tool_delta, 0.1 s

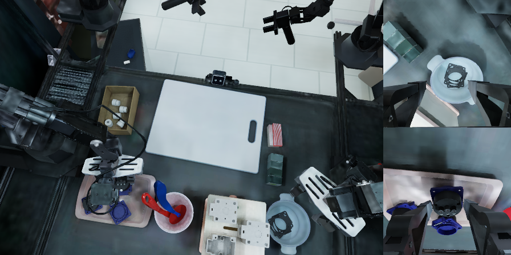R -201 725 99, 2 94 -33, 100 -2 -1, 42. L 282 635 31, 0 100 0, 62 0 -79, 60. Camera 769, 0 94 35, 100 0 0

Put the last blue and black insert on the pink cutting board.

R503495513503500499482 L500500500500500500502
